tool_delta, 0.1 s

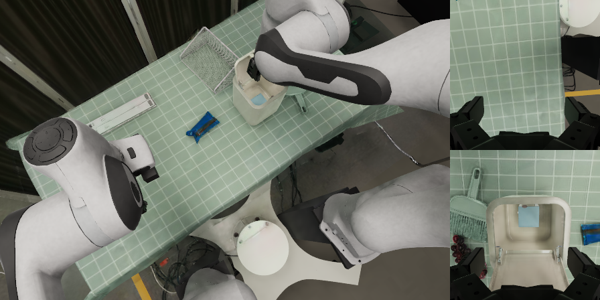R 122 698 429, 1 100 2, -82 2 -57, 85. L -213 660 92, 2 100 -4, 46 -4 -89, 85. Camera 964, 0 96 27, 100 0 0

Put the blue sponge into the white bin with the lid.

R497504502497502499500
